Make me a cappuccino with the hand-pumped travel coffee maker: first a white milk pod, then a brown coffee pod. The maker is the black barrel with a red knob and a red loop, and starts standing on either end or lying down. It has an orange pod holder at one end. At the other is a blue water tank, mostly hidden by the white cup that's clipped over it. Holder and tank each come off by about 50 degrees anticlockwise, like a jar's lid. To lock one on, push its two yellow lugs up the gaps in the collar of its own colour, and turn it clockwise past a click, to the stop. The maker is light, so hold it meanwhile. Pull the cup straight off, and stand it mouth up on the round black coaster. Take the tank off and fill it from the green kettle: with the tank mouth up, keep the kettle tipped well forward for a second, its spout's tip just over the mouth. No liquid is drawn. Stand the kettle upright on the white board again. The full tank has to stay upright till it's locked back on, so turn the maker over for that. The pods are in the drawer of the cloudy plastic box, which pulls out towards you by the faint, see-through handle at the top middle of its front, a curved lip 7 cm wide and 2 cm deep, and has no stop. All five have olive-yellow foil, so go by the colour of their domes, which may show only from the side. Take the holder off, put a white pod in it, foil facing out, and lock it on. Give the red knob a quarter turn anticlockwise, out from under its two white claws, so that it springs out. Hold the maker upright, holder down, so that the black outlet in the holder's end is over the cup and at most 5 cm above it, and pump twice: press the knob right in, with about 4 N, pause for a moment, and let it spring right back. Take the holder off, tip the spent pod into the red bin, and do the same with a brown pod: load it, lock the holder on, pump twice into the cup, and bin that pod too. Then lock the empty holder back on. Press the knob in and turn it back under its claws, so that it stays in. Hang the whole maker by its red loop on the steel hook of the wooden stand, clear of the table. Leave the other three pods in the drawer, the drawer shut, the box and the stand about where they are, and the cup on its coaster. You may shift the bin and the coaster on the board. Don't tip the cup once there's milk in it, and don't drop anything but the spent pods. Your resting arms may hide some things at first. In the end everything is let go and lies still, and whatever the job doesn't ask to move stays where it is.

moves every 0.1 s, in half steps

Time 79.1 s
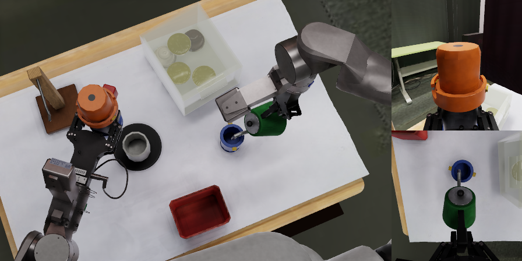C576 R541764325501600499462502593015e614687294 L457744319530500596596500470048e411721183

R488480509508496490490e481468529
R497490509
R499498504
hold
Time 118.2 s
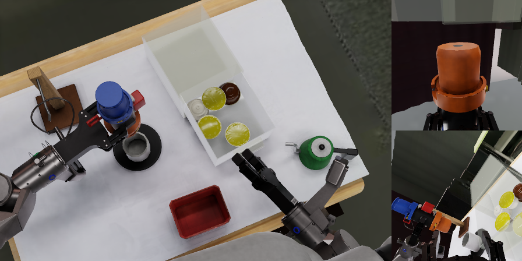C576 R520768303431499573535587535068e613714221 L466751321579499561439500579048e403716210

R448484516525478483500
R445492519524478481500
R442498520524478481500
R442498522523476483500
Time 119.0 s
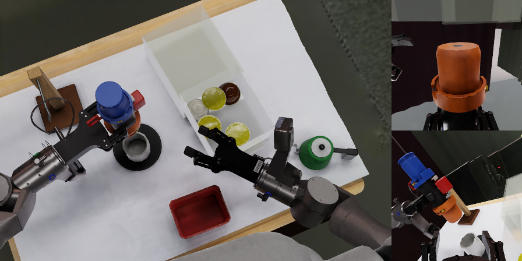C576 R498767310412499547537560571069e610723239 L466751321579499561439500579048e403716210

R443500525524478481500
R446500521524478481500
R450500521526478481500
R457498521526476481500
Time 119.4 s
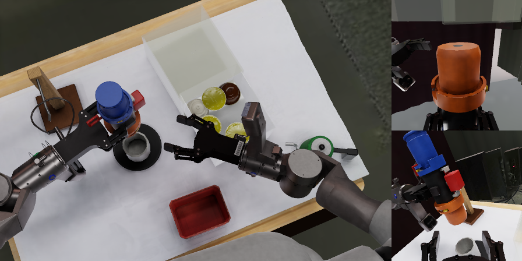C576 R486768314405507530530538587069e606726250 L466751321579499561439500579048e403716210

R460498518523478483500
R476498513514488490500e486506523
R480500508514486490500
R479502505516482484500
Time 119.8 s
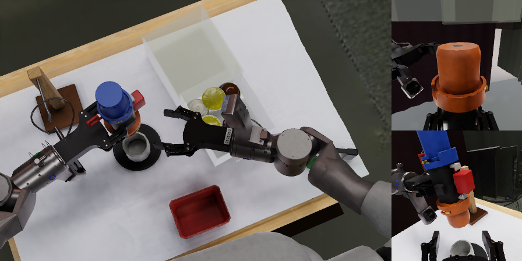C576 R481768316403513519522524595069e603727257 L466751321579499561439500579048e403716210

R482496509515488488500
R485496505514488490500
R485500501515484488500
R487498506515486488500
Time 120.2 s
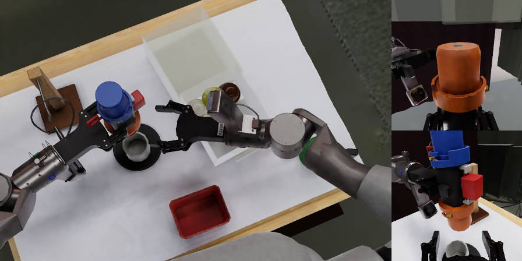C576 R478768318403520512514512598069e602726263 L466751321579499561439500579048e403716210

R487500506515486486500
R486502504517484487500
R487498506517484489500
R492500504509492493500
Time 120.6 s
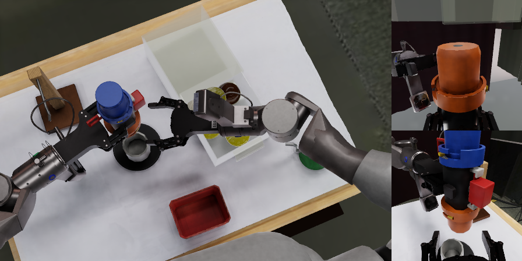C576 R475768318404527504505501600069e600725268 L466751321579499561439500579048e403716210

hold
hold
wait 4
R474508502
R449514501499500497500
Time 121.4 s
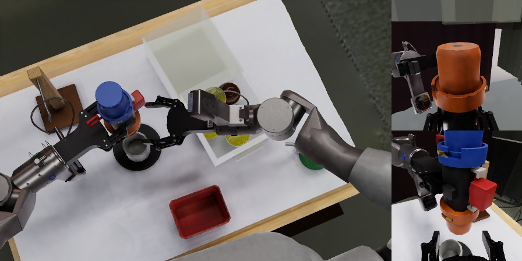C576 R474769319404528504504499600069e599726269 L466751321579499561439500579048e403716210

R434514500
R440512502
R461508503
R478504503
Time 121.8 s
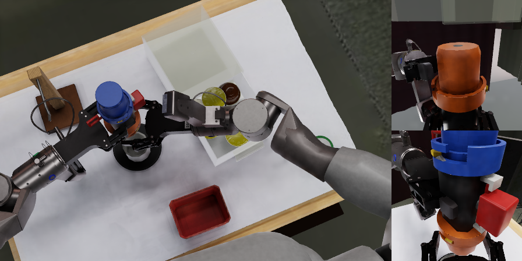C576 R462771319404529504504500600069e590730271 L466751321579499561439500579048e403716210

R484504503
R489504500500500500468
R496502501500500500468
R500502500500500500480
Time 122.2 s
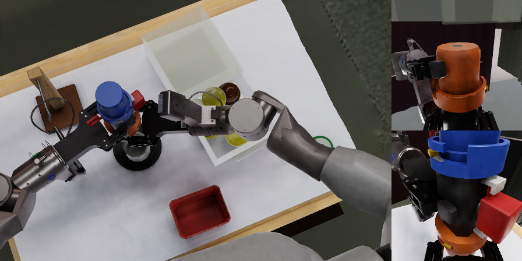C576 R461772319404529504504500600052e588730271 L466751321579499561439500579048e403716210

R500500500500500500486
R500500500500500500486
R500502500500500500486
R499502502500516500490 L499500502500484500490
R499500502500532500490 L497500503500466500490
R501504492498536499490 L500502494498462499490e485488450
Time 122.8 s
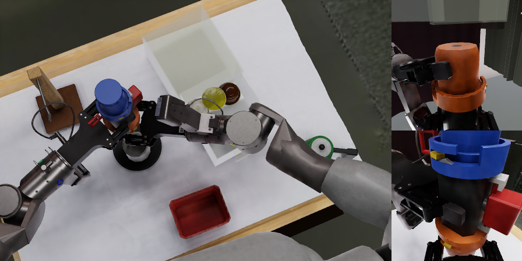C576 R461772321406529519519498598052e589732267 L465751322568499574426500568048e403716205

R501504492497538501490 L501502492498464499490e487488459
R503502492499538502490 L501502492498464499490
R503504492497538501490 L500502494498462499490
R501504492497520501490 L502502494498480499490
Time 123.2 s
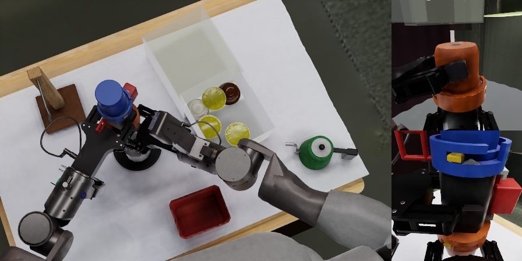C576 R461772320414529542544498590052e588735256 L464751322547500588412500547048e402715198

R498502493 L502500494
L501486498e487484508
L503478499e482478511
L504480499
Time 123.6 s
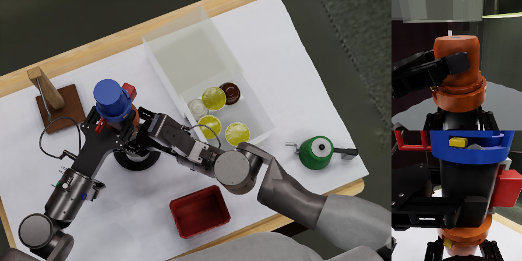C576 R461772320414529543545499590052e587735255 L464749322546501589411501546048e400713198

L503484499
L503486499
L502484501
L502484501
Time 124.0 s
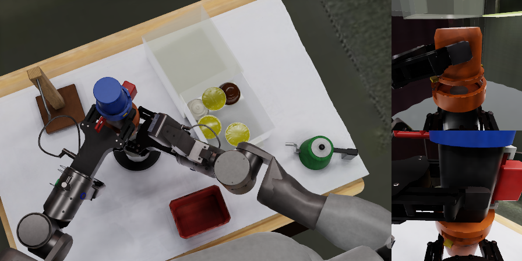C576 R461772320414529543545499590052e587735255 L464746322546501589411501546048e399711198

L500484500e487482508
L500484500e486480510
L503488499
L503494499
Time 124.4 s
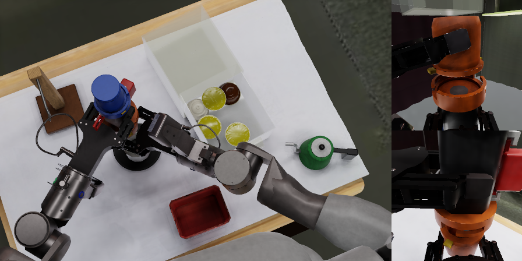C576 R461772320414529543545499590052e588735255 L464743322546500589411501546048e397709199

hold
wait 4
R528500486500502500490
R555502475500504500490
R571506467
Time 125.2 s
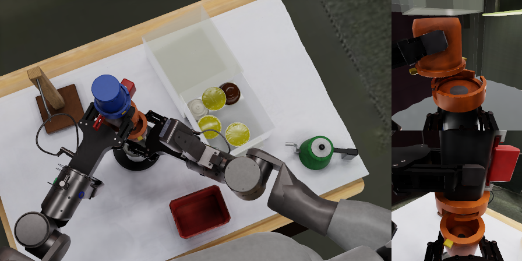C576 R468772317415528544546499589052e593733252 L464743322546500589411501546048e397709199

R551506475498502499490
R550506477
R559502472500502500490
R569508467
